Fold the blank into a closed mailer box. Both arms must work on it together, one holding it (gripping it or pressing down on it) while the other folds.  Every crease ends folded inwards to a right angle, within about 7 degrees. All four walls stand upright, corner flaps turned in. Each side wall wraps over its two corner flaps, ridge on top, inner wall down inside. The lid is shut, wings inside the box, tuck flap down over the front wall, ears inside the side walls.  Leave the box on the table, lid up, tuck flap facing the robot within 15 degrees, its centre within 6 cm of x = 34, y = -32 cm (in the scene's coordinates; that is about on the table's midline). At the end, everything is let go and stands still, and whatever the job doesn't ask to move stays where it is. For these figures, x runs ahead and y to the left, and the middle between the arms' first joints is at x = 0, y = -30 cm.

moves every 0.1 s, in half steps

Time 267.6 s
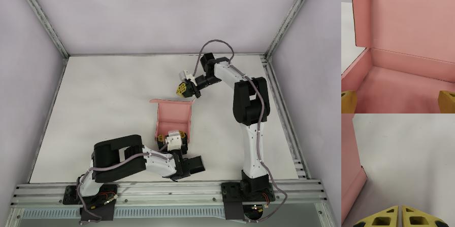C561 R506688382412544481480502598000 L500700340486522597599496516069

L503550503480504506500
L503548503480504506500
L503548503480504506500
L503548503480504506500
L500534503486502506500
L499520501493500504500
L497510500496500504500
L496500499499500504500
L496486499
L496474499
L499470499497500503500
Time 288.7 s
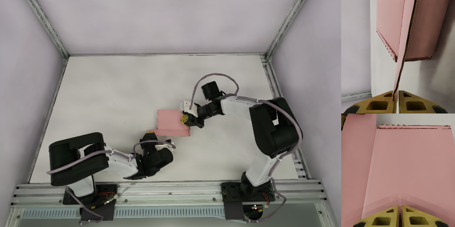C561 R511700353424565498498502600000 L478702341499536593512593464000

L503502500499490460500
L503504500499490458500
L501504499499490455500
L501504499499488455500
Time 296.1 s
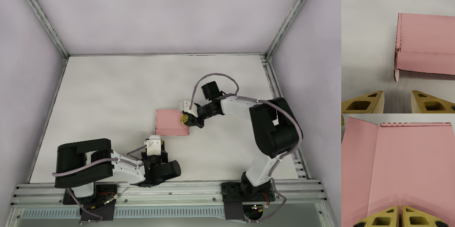C561 R511700353424565498498501600000 L484703333500535593600495501022

L511506529500508508500
L504512531500504506500
L498520526497504506500
L493528521494504506500
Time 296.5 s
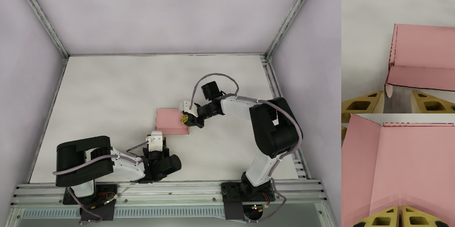C561 R511700353424565498498501600000 L485700337500533595600496501022

L491536519493504507500
L493538513493504507500
L493540510492504506489
L489540509490504507489
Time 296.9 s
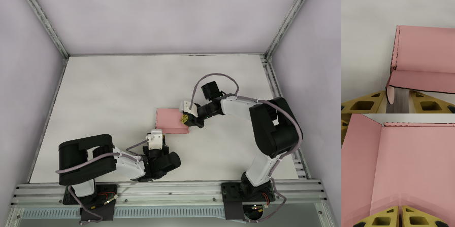C561 R511700353424565498498501600000 L485701339499532595600497502015

L487538507490504507489
L489538503490504507495
L492538500492504506494
L493536502492504506500
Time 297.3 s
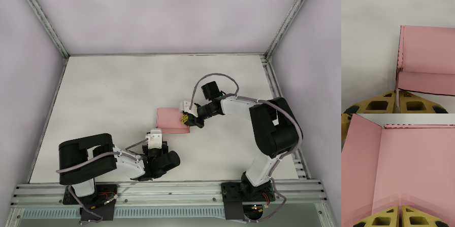C561 R511700353424565498498501600000 L484701340498532595600497503000

L493536502492504506500
L493536502492504506500
L493536499490506507500
L491534497489506509500
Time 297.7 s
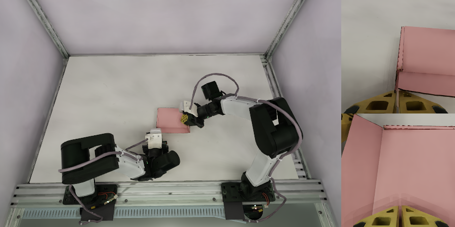C561 R511700353424565498498501600000 L484701340498531595600496503000

L493534496489506509500
L493534496489506509500
L493532496489506509500
L491532495489506512500
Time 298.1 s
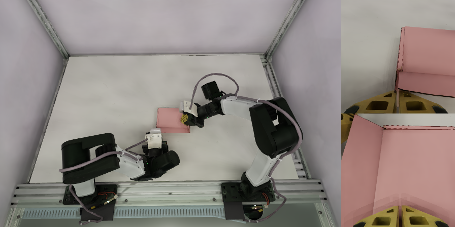C561 R511700353424565498498501600000 L484701340498531595600495503000

L491532495489506512500
L491532495489504512500
L491532495488504510500
L491530495488504510500
L493530496489504509500
L493530496489504509514
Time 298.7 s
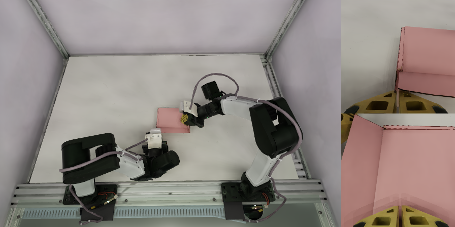C561 R511700353424565498498501600000 L484702340499531595600495503002

L493530496489504509509
L490524493492504509514
L491500497500498503507
L493484490504496498510
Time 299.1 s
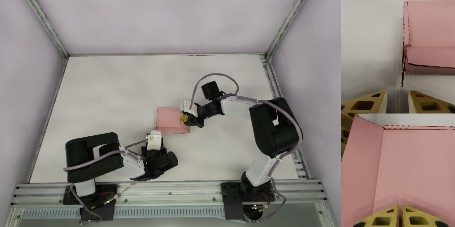C561 R511700353424565498498501600000 L482709339499539592600504500018

L491478483507492498505
L495470476507494496500
L504460476511494491500
L511450480514496488500
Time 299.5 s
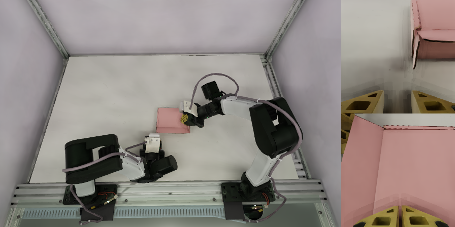C561 R511700353424565498498501600000 L480711336497542591600507501022

L512448484514496488500
L514446486515496487500
L522444491517496485500
L528442497517498483500
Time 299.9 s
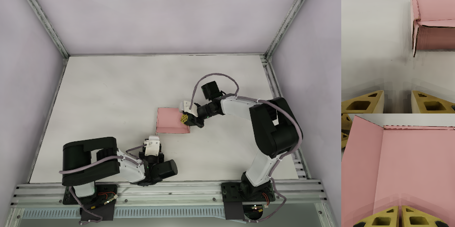C561 R511700353424565498498501600000 L479710333497543590600508500022

L528440502518498481500
L527442504518496481500
L526442505518496481500
L526444505518496481500
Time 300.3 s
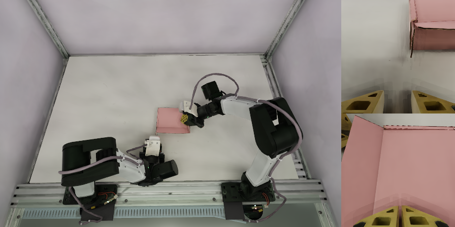C561 R511700353424565498498501600000 L480710333497543590600507500022

L526444505519496483500
L524444504519496483500
L520448505518496484500
L507462507514496491500
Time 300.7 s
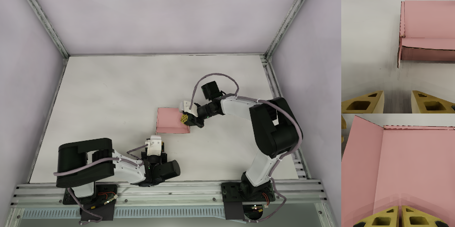C561 R511700353424565498498501600000 L483705333500539592600501500022

L499480507510496496500
L499492504
hold
hold
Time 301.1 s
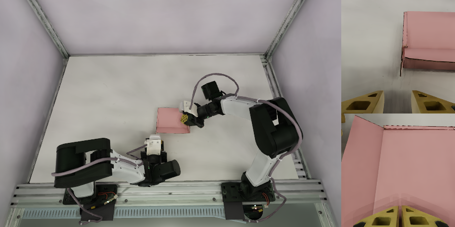C561 R511700353424565498498501600000 L483703333498536593600500502022

hold
hold
hold
hold
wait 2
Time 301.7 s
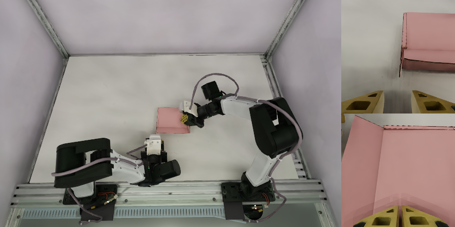C561 R511700353424565498498501600000 L483703333499535594600499502022

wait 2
L499504499
L499504499
L499504499
L499504499
L499504499
L499504499
L503504506496502502500
L509504514494506500500
L510504518494506500500
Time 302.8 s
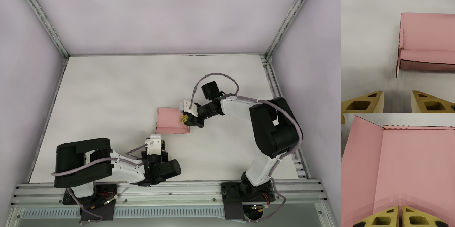C561 R511700353424565498498501600000 L484703334500536593600499500022

L506506522493506499500
L502508524493504499500
L501508523493504499500
L502508521493504499500
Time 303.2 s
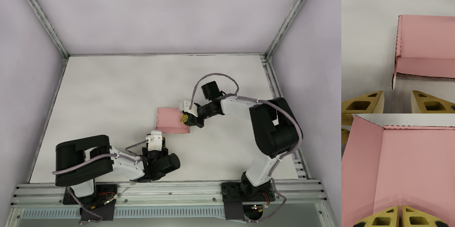C561 R511700353424565498498501600000 L485703337501537593600498500022

L502508521493506499500
L502508516493506499500
L499508516494504500500
L498508514494502500500
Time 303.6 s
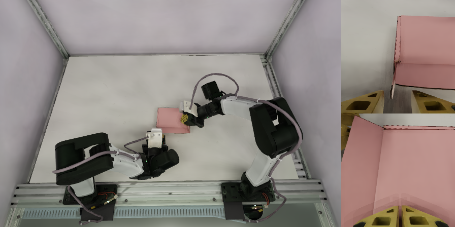C561 R511700353424565498498501600000 L485703340501539592600498499022

L495508514
L496508510
L499506507
L499506504
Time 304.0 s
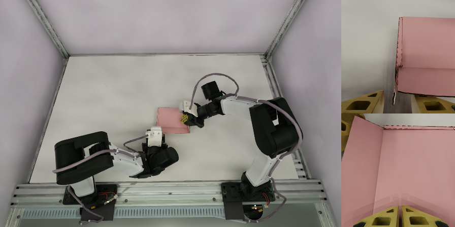C561 R511700353424565498498501600000 L484703341501539592600498500022

L499506504
L499506504
L499506504
L497506503
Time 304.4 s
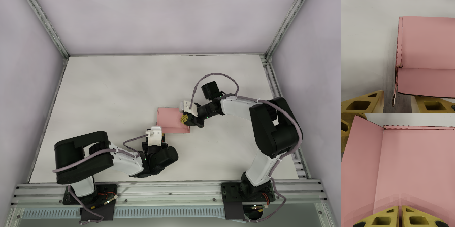C561 R511700353424565498498501600000 L484703341501540592600498499022

L499504501
L500504500
hold
hold
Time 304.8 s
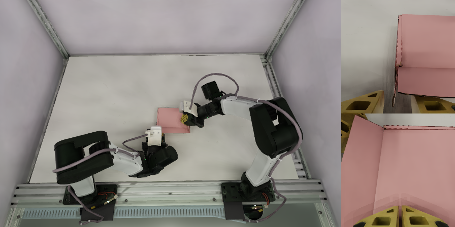C561 R511700353424565498498501600000 L484704341502541591600498499022

hold
hold
L499500499500498500478
L499500499500500500478
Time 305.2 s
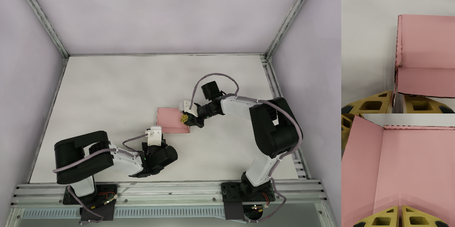C561 R511700353424565498498501600000 L484704342502541591600498499004

L499500499500500500493
hold
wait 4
L499500499500500500524
L499500499500500500524
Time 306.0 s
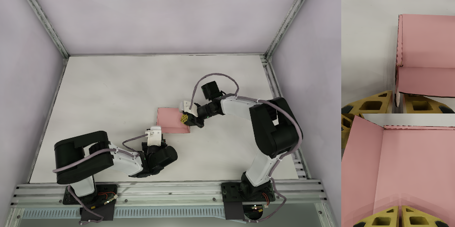C561 R511700353424565498498501600000 L484704341502541591600498499015

L500500500500500500517
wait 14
L496496490499498501500
L490494479500496503500
R501502496499500499500 L488490469
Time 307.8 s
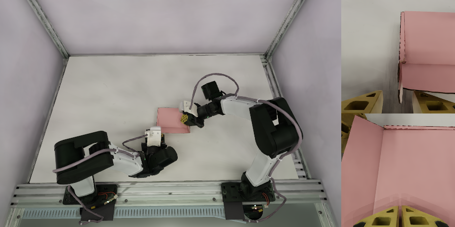C561 R511700353424565498498501600000 L483705340502542591600499499024

R503504491494500497500 L486482465
R504482493493500496500 L486476465502496504500
R506458497491500495500 L482474466503494506500
R502432513496502499500 L480454475503496511494
